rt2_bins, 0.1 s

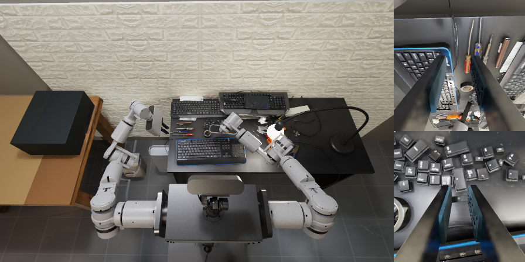R 590 -106 53, 49 -6 -87, -10 -99 1, 16. L 539 253 138, 7 -38 -92, 100 -1 8, 26. Camera -113 38 1283, 49 2 -87, 1 -100 -2

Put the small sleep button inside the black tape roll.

0 126 147 128 129 128 148 219 128 128 128 128 128 128 186
